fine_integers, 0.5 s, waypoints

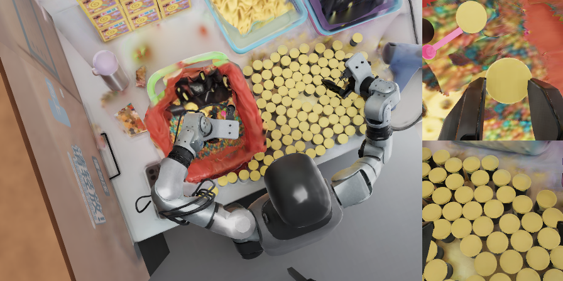R 303 -270 170, 70 34 -62, 38 -92 -8, 82. L 255 100 111, -13 -31 -94, -91 41 0, 27. Camera 84 178 1325, 13 -5 -99, -34 -94 0
30347,-26952,17024,-25890,-4627,-12254,8180,25549,10048,11101,15484,-23819,2748,2654

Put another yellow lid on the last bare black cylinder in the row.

30355,-26958,17044,-25891,-4629,-12264,8180,18822,21972,11355,15034,-23467,3405,2056
